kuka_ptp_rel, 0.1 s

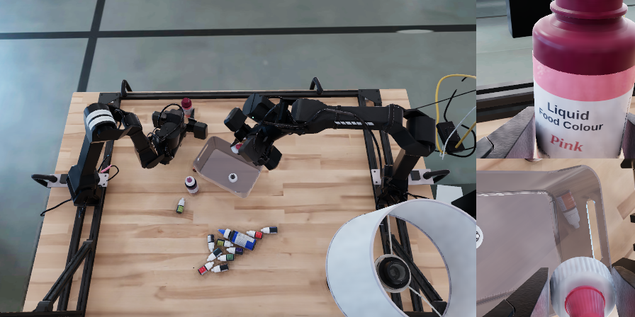R joints -13 101 83 -34 -8 -70, 86 -1 182, 0 65 -76, 50 66 56, 27. L joints 28 123 31 76 -45 -12, 294 173 47, 94 -27 -20, -27 -96 -1, 35. Camera -320 -24 1027, 40 2 -91, 0 -100 -2

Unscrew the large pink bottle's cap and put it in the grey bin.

R: GRIP(0.0)
L: PTP_REL {A1 -0.02, A2 0.63, A3 0.24, A4 0.28, A5 -0.06, A6 -0.20}
L: GRIP(0.0)
